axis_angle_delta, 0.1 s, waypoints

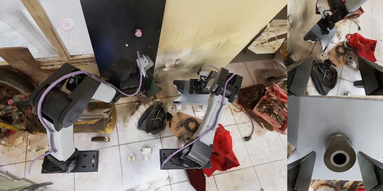R 443 -456 175, 49 -1 -87, 0 -100 1, 80. L 331 -115 527, 31 -92 -22, -88 -37 30, 86. Camera -7 -7 1179, 38 -7 -92, -2 -100 7

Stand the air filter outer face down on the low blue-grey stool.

right position: 0.0 0.0 4.0; rotation: -0.48 -0.78 0.40 0.6; gripper: 8.6
left position: 0.1 0.1 0.1; rotation: 0.15 -0.28 0.95 0.8; gripper: 8.7
